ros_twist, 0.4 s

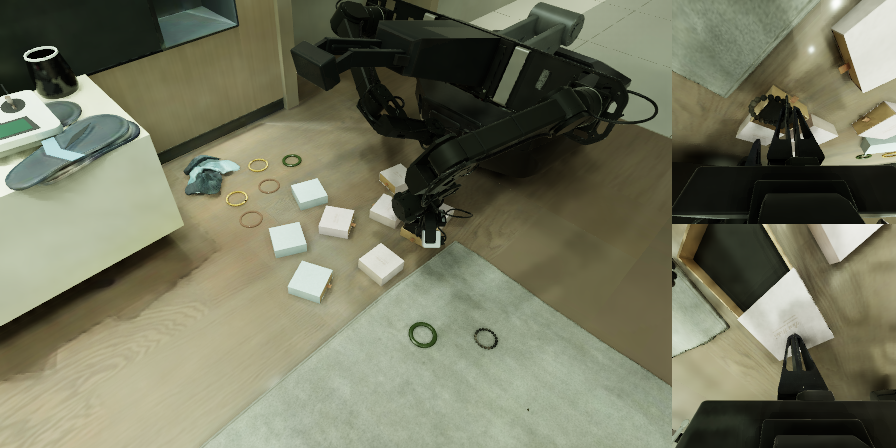R 15 108 51, 14 9 -99, -45 -88 -15, 0. L 167 168 73, -10 -11 -99, 75 -66 0, 6. Camera 862 617 948, -45 -52 -73, -76 65 0

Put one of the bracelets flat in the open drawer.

right_twist: {linear: {x: 0.000, y: 0.000, z: 0.000}, angular: {x: 0.00, y: 0.00, z: 0.00}}
right_gripper: {position: 0.000}
left_twist: {linear: {x: -0.056, y: -0.089, z: -0.042}, angular: {x: -0.03, y: 0.03, z: 0.27}}
left_gripper: {position: 0.000}
